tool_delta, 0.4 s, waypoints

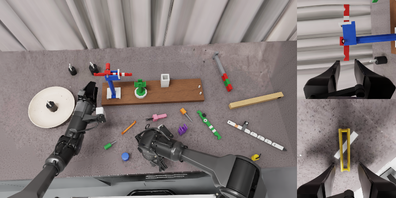R 8 838 174, 2 100 1, 66 0 -76, 42. L -210 668 388, 21 1 98, -9 100 1, 27. Camera 852, 0 89 45, 100 0 0

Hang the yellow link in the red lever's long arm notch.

R500499498501500500495 L500500500500500500501
